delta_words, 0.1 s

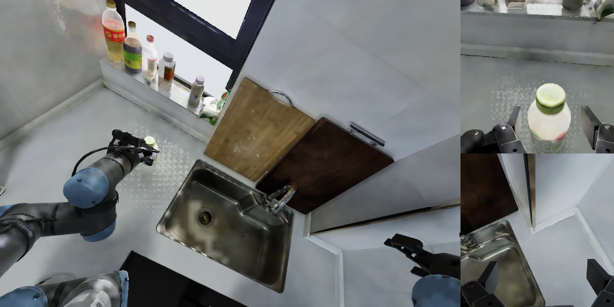R 654 378 32, 33 89 31, 70 0 -72, 88. L -92 644 384, 19 58 79, 97 0 -23, 61. Camera 695, 31 79 53, 93 -37 0

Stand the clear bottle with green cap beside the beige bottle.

R right 0 tipaway 0 L right 2 down 5 away 7 tipaway 0 close 1
